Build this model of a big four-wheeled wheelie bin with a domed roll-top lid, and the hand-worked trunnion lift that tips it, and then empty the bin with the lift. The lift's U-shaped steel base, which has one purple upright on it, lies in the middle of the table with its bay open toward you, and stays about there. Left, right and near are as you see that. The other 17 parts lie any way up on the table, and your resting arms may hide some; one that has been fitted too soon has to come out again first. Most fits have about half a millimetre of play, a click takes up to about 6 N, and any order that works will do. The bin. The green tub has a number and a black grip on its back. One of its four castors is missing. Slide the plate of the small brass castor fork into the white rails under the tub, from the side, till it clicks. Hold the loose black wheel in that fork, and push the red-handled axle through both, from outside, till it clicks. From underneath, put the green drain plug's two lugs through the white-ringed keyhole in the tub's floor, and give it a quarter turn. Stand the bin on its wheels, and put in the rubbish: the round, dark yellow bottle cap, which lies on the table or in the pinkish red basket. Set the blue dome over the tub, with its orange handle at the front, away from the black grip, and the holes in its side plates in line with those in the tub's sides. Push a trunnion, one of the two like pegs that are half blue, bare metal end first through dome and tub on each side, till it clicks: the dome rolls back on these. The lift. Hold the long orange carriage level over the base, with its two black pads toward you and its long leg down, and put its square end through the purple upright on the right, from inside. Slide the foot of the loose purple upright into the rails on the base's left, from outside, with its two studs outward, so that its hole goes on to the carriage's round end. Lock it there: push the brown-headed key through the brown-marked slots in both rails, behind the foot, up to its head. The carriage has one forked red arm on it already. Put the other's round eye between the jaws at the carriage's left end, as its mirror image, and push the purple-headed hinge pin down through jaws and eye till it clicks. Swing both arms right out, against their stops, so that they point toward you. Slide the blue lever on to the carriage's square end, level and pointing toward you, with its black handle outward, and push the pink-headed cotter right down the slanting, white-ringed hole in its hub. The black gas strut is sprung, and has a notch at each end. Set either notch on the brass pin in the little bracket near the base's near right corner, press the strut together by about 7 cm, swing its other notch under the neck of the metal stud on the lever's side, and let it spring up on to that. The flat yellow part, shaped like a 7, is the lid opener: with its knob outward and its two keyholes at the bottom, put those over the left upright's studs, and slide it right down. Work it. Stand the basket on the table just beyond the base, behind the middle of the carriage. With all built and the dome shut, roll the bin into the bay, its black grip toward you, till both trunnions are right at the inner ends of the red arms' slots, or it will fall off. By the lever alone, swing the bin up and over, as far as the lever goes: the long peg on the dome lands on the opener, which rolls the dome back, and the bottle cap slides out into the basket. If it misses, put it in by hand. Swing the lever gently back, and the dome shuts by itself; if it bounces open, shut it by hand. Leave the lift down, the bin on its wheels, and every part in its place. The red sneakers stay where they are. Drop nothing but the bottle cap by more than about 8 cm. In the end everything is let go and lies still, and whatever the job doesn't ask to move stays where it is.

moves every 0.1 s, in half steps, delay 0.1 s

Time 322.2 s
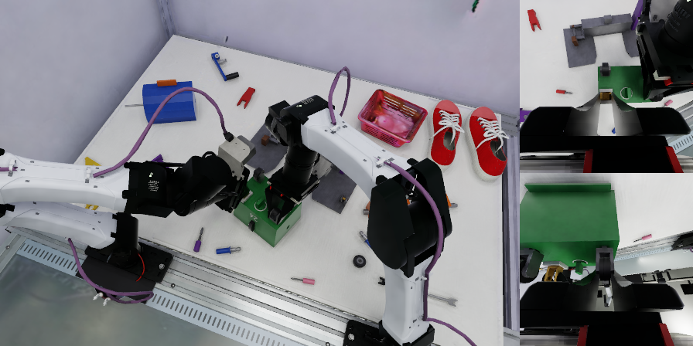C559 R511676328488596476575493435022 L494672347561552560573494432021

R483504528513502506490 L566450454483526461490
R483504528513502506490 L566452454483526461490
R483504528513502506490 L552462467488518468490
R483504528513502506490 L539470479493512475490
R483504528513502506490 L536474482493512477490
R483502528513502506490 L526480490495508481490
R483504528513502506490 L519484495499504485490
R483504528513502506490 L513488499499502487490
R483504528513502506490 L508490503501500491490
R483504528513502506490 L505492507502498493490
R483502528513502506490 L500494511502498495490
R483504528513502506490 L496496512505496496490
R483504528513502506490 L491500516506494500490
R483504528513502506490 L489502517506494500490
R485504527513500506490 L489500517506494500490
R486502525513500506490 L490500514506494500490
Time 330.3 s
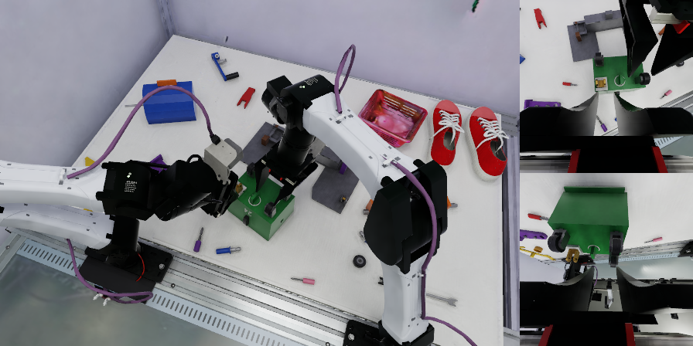C559 R507666338481598490578509438046 L485666346557553562575496434031

R542494465495458491500 L446458572493486520500
R542492469499456492500 L450460560491496521500
R539492472501456491500 L453460550490502519500
R540492476503454490500 L452456548490504514500
R540492476503454490500 L449456545490506512500
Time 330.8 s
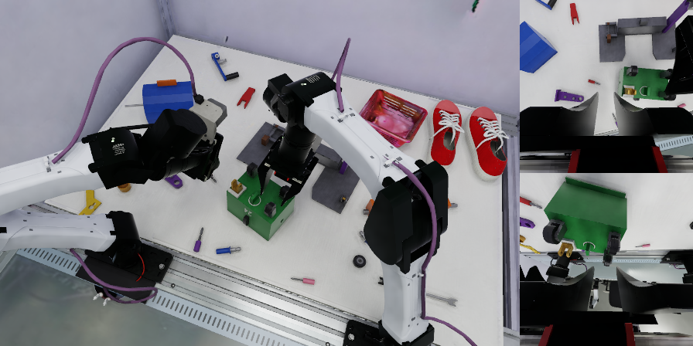C559 R510666336484598489588509453046 L475660360543562566583501445031

R538490477503454490500 L452456542491506510500
R536492476503452490500 L451460544492506507500
R534490476503450490500 L449468547493508505500
R532492477503452490500 L450474549495506504500
R535490478502448489500 L448472550498508501500
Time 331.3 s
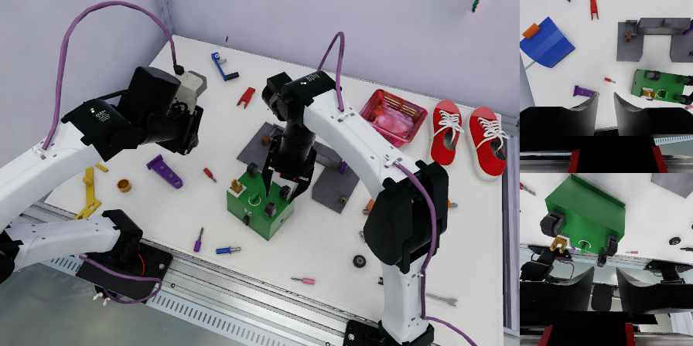C559 R512665337487599493596511476046 L461656371534570563588502452031

R537492479504446488500 L452466548499510498500
R535492480502452489500 L465466537503512497500
R535492480501450487500 L466464534505510496500
R534492483503446486500 L469464531507512495500
R534492487506440481500 L465462532508508493500
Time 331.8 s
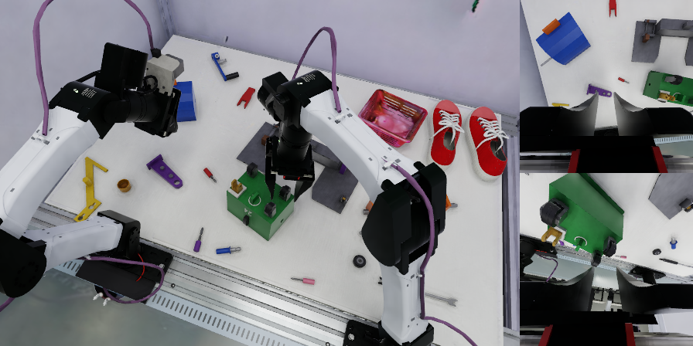C559 R514665337491599496600509497046 L451654378532572562589500454031

R532494490507436478500 L463462533509506495500
R532496494506436476500 L477466524509510495500
R533496496505436474500 L486468518509510495500
R535496497505436473500 L492470514509510496500
R534494500504436471500 L496470512509510496500
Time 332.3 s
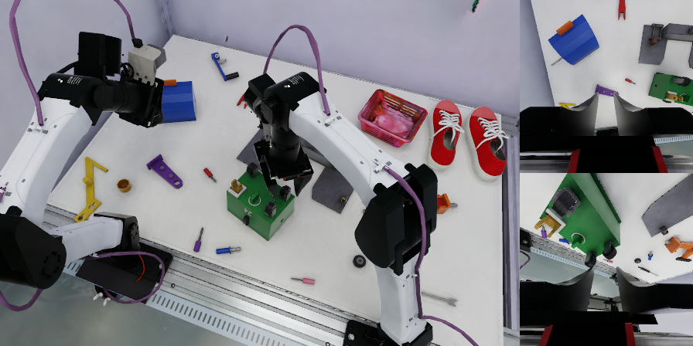C559 R515666338498600502596501529046 L444652383532571562589499455031

R532490501504436471500 L502470510509508496500
R531488503504436471500 L504472509509508496500
R532486505503436469500 L505474509507506497500
R533484507502438467500 L505474507507506497500
R530482510502438467500 L503474507508506499500
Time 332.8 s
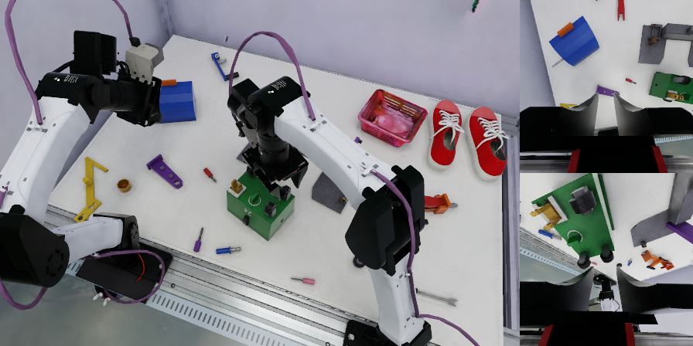C559 R515666341508599511579487560046 L443652383534571562589498454031

R529482508502438465500 L503474507508506499500
R527480509502438465500 L504474509510504498500
R525476510501438463500 L504474509509504496500
R522474513501438463500 L504472509509504496500
R521474516500438461500 L504474509509504496500
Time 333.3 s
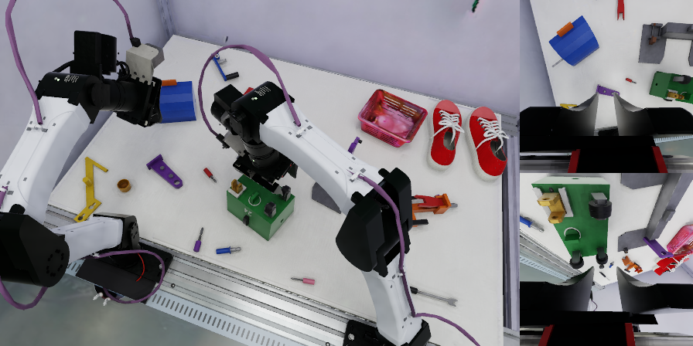C559 R515664344515597519557476579046 L443652383534571562588498453031

R520472514500440460500 L504474509509504496500
R520472514501440459500 L504474509510504498500
R516472513499440458500 L504474509510504498500
R514472514498440456500 L504474509510504498500
R509476514497442454500 L504474509510504498500
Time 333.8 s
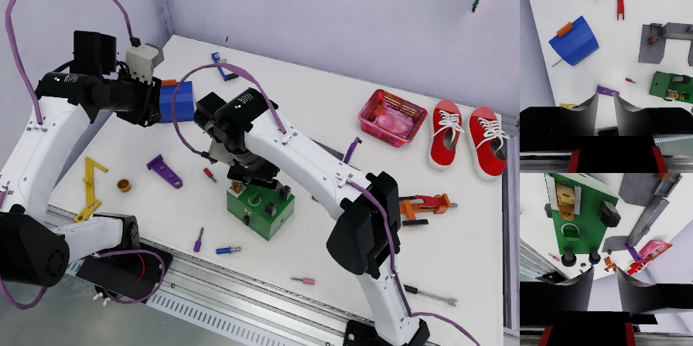C559 R513662347522593528526467591046 L443652383534571562588498453031

R507482512495442453500 L504474509510504498500
R504488509494444451500 L504474509507504497500
R501490508492444450500 L503476507507502497500
R497492508492446450500 L502486506
R495494508492446450500 L501496502
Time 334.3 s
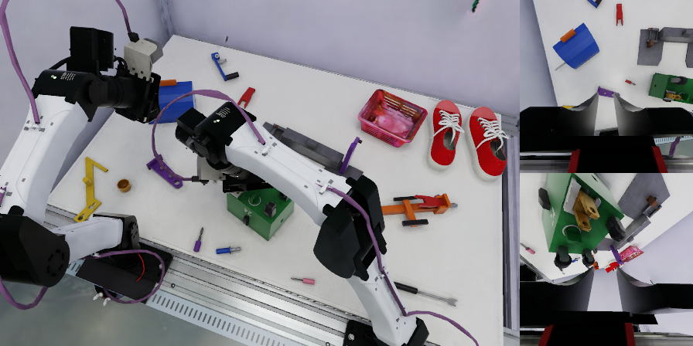C559 R508663350530588536488466593046 L443649384535569563588499452031

R492494507492446450500
R492494507491448448500
R489494506491448448500
R485496506490448446500
R487492505491450448500
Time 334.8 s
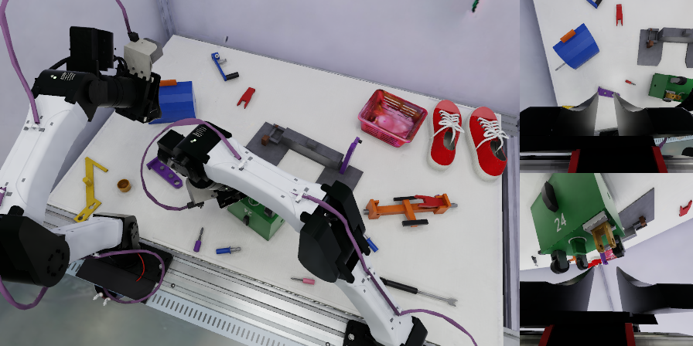C559 R502667351537583543457475586046 L443649384536569563588499452031

R487488505492454452500
R499482503493466460500
R501482504495470464500
R503482503495472465500
R507482502495476465500
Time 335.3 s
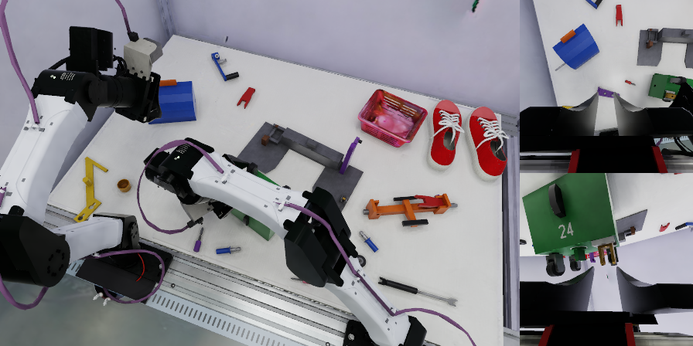C559 R497668351540578548439484577046 L443649384536568564588499452030

R506486498494476466500
R504490499494476466500
R506490498494478468500
R507488497495480470500
R510490498496484472500
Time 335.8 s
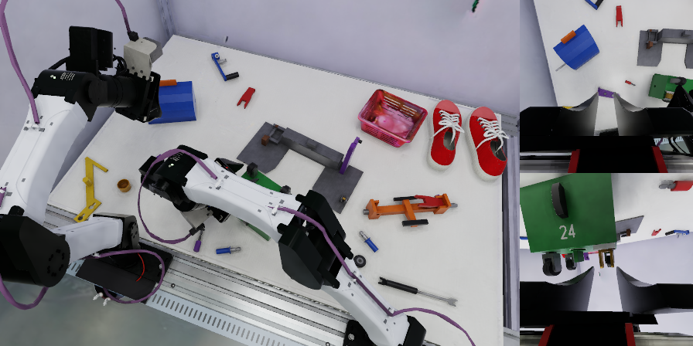C559 R494669351541576551431490571046 L443649384536568564588499452031

R512492498496486474500
R515490499495490476500
R516488498496490478500
R516486498497492480500
R518482497497492480500
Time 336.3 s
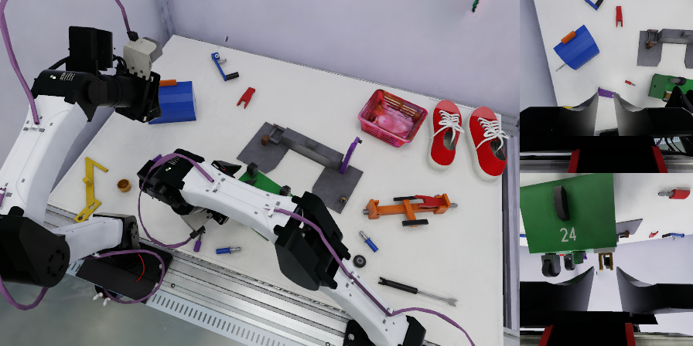C559 R494670351542575551429492570046 L443649384536568564588499452030

R518482497497492480500
R518482497497492480500
R518482497497492480500
R518482497497492480500
R518482497497492480500
R516484498497492482500
R514488497497494486500
R509492496498496490500
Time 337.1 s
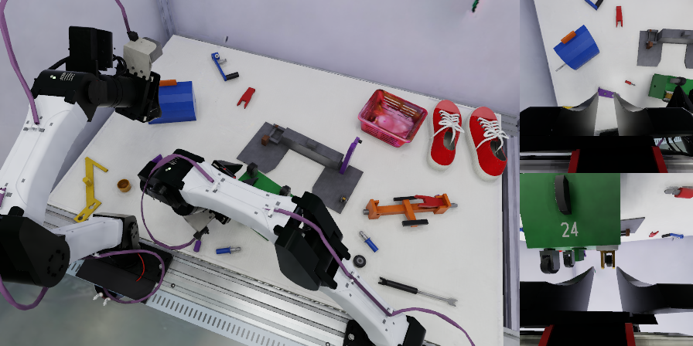C559 R495669351545573552427497568046 L443649384536568564588499452030

R507494497498498494500
R507494497
R507496497
R507496497
R507496497
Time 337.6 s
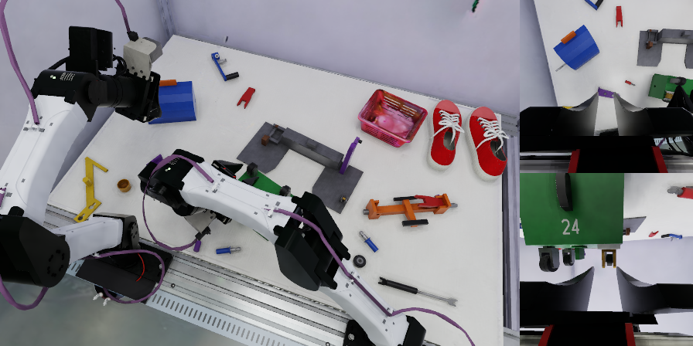C559 R495669351546572552426499567046 L443649384536568564588499452030

R507496497
R507496495
R507496497
R507496495
R507496497
R507496497
R507496497
R507496497
R504496499
R501496502499496498500
R496498506499492498500
R490500512498490501500
R491504516500492504500
R495504521503494507500
R502510523503498507500
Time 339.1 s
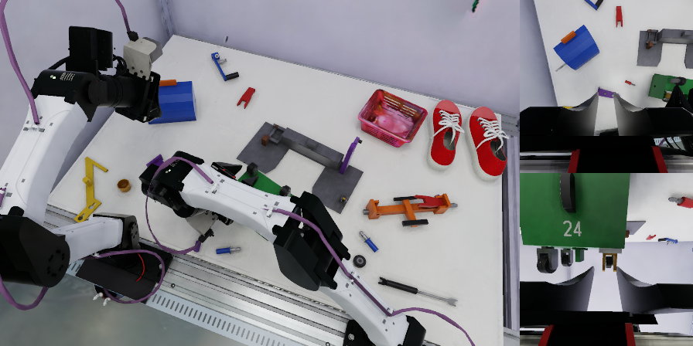C559 R495671352546572552423503564046 L443649384536568564588499452030

R510506526505500507500
R505492524506502511500
R509488524506502511500
R509486524507502512500
R510486520506502511500
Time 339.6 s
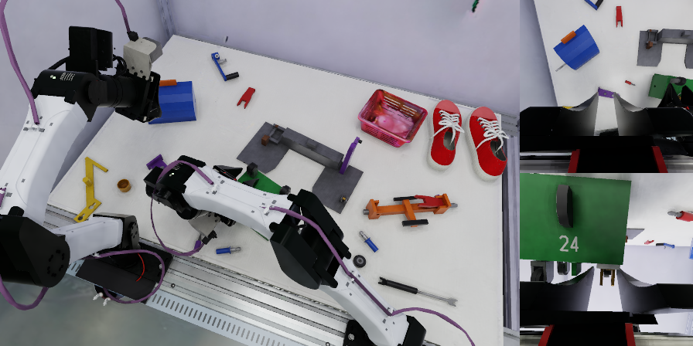C559 R495676353546572552422505562046 L443649384536568564588499452030

R510486520506502511500
R509484522509504512500
R508482521509504512500
R508482521509504512500
R507480519508502510500
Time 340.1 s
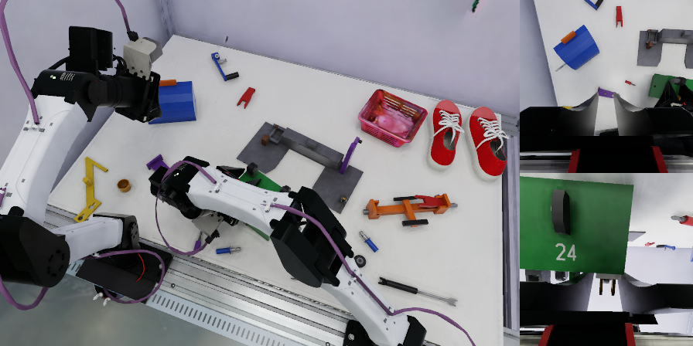C559 R496678355546572552422505562046 L443649384536568564588499452030

R506478517506502511500
R506474515506502511500
R506472515506504511500
R506474515506504511500
R505474513506504511500
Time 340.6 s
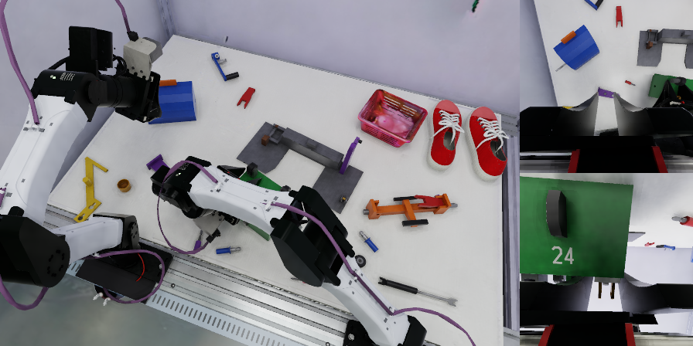C559 R497678355546572552422505562046 L443649384536568564588499452030

R505474513506504511500
R504474511506504511500
R504474511506504511500
R505474513506504511500
R504474511506504511500
R504474511506504511500
R504474511506504511500
R504474511506504511500
R505474513506504511500
R504476511506502511500
R503482507505502509500
R500490504
R499496503
hold
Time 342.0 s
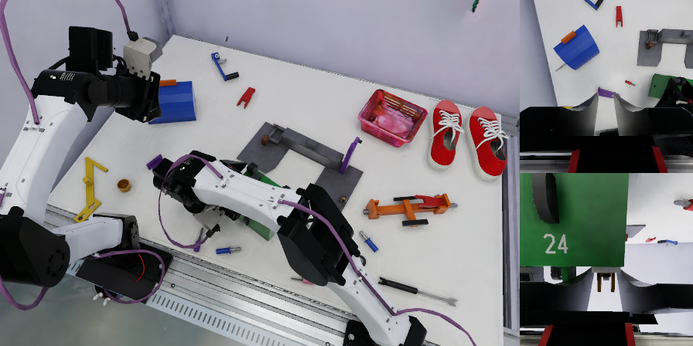C559 R497675357544572553422500563046 L443649384536568564588499452030

hold
R499500503501500502460
R499500503501500502460
R499500503501500502466
R500500500500500500480
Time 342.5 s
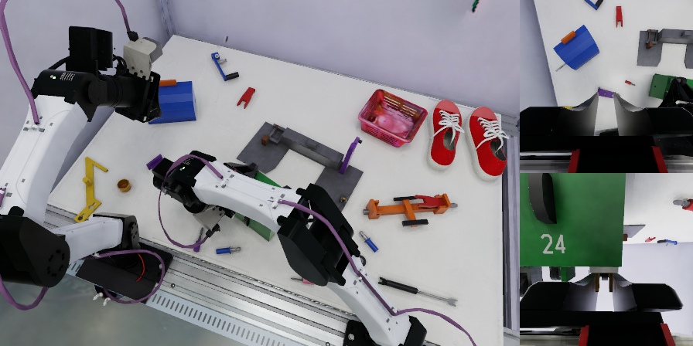C559 R497675357543572554422500563021 L443649384536568564588499452030

R500500500500500500480
R500500500500500500480
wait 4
R500482500
R502462499
R509440496496504512490
R518418491493506522490
R532400483491510533490
R543380477490512542490
R548368469491512550490
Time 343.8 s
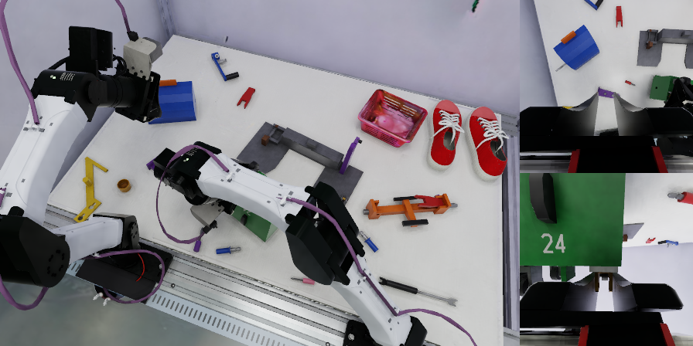C559 R498671356537579549424495565021 L443649384536568564588499452030

R547374461491512550490
R544396453487510550490
R537418452485508551490
R521456466483506551490
R508480482485504555490
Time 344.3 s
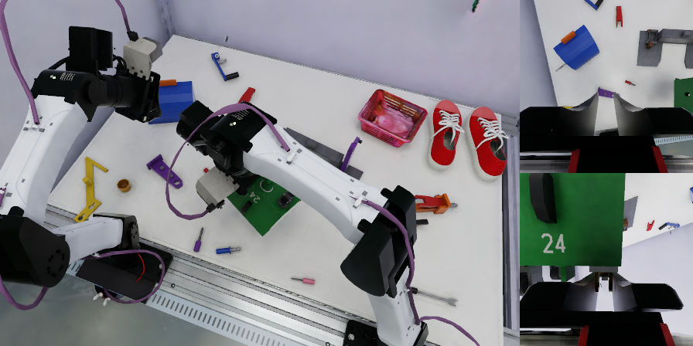C559 R507649350513590542434476571021 L443649384536568564588499452030

R490496502488502558490
R470504518493500565490
R456496530498496569490
R447486535504492573490
R443470537509488576490
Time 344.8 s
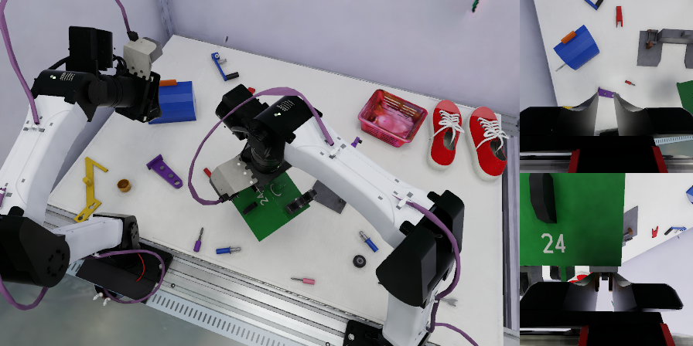C559 R511655351491594532446468578021 L443649384536568564588499452030

R440458540515486578490
R438444541517482579490
R437434541522478579490
R437424541526476580490
R438416539531472580490
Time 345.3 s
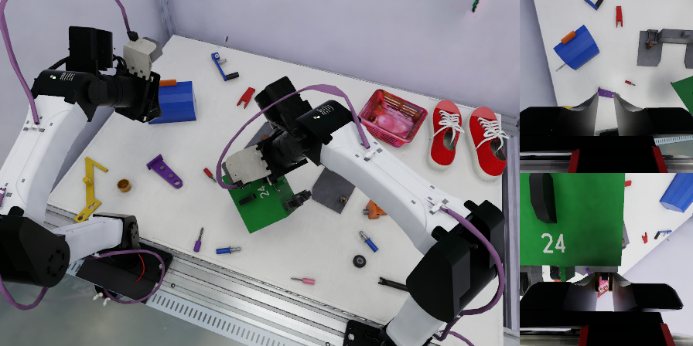C559 R512656354466588533456454577021 L443649384536568564588499452030

R440402534534470579490
R441390531539466579490
R445378525545464579490
R448370520549460578490
R454366509552456574490
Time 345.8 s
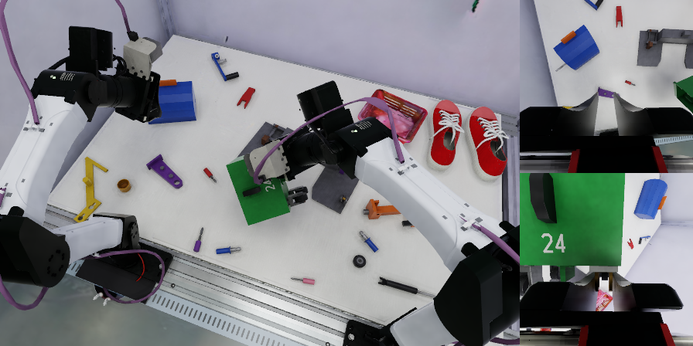C559 R514653357437569536469435570021 L443649384536568564588499452030

R458358501557454572490
R464354490560452569490
R469352480565450565490
R462376489568446560490
R454402498571444557490
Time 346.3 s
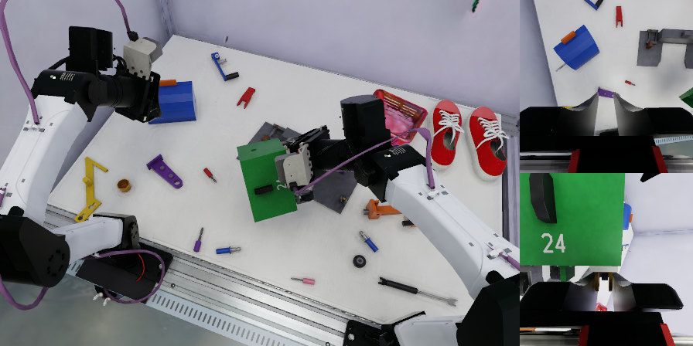C559 R517647356418543538482418554021 L443649384536568564588499452030

R449442507570444548490
R448474509568446543490
R450486510565450537490
R459490494566450533490
R468482478568452532490
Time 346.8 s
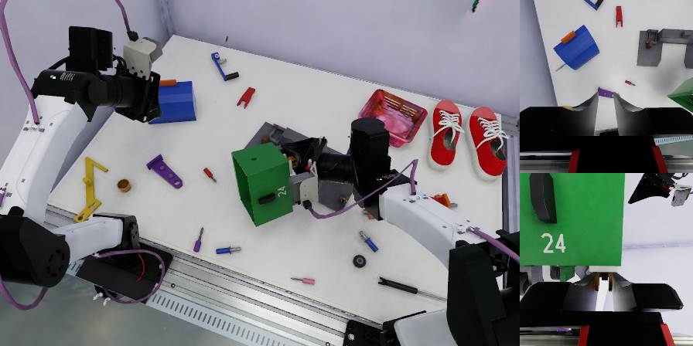C559 R513659358407523529489408537021 L443649384536568564588499452030

R472458472564456529490
R477456462563458525490
R481454456560460522490
R484458453555462520490
R487470456547466516490
